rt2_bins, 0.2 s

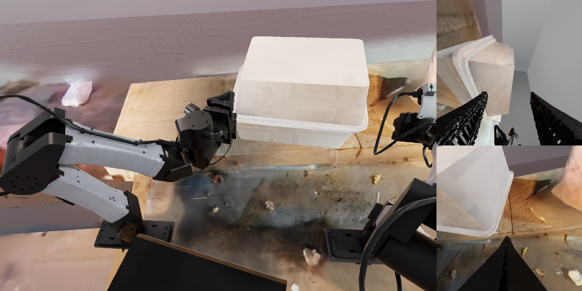R 259 -383 188, 81 10 -57, 2 -99 -15, 0. L 265 44 247, 95 -32 -4, 6 4 100, 70. Camera -256 -7 704, 64 12 -76, 9 -99 -9

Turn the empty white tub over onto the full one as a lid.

0 148 117 127 134 126 141 255 128 128 129 128 128 129 65
